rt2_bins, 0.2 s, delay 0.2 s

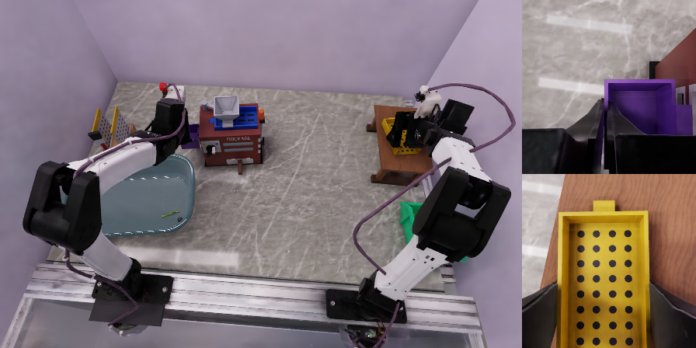R 476 -427 128, 79 16 -60, 18 -98 -2, 74. L 442 245 120, 81 15 -57, 15 -99 -4, 3. Camera -104 -37 849, 49 3 -87, 7 -100 1

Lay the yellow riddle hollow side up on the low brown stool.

0 129 129 128 128 127 128 156 128 128 128 128 128 128 255
